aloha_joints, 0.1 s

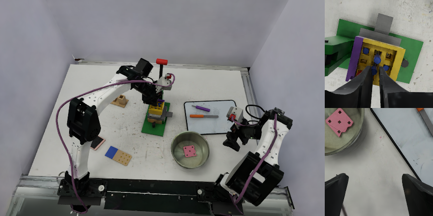R joints -36 75 61 -80 -46 -97, 214 -336 154, 37 63 -69, 86 -50 1, 76. L joints -31 123 113 -57 31 46, 384 -6 141, 4 -63 -78, -99 -10 3, 9. Camera -152 -48 935, 54 1 -84, 3 -100 1
[-0.550, 2.144, 1.978, -0.996, 0.543, 0.794, 0.10, -0.629, 1.315, 1.066, -1.400, -0.807, -1.689, 0.84]

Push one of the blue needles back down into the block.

[-0.554, 2.121, 1.938, -0.954, 0.526, 0.798, 0.00, -0.629, 1.315, 1.066, -1.400, -0.807, -1.689, 0.84]
